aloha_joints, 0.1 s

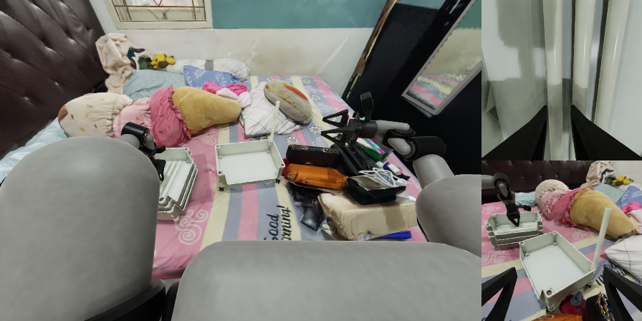R joints 4 45 23 -115 39 20 -74, 533 -226 328, 37 91 -15, 93 -38 -1, 89. L joints -23 45 -11 -84 26 83 -25, 487 414 89, 6 -2 -100, -6 -100 1, 24. Torso joints 371. Base. Camera 65 61 644, 69 0 -72, 1 -100 0
[-0.393, 0.792, -0.193, -1.458, 0.452, 1.444, -0.436, 0.27, 0.075, 0.781, 0.398, -2.013, 0.680, 0.357, -1.290, 0.99, 0.371, 0.000, 0.000, 0.000]

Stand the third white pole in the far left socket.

[-0.447, 0.784, -0.242, -1.389, 0.450, 1.435, -0.444, 0.26, 0.075, 0.781, 0.398, -2.013, 0.680, 0.357, -1.290, 0.99, 0.371, 0.000, 0.000, 0.000]
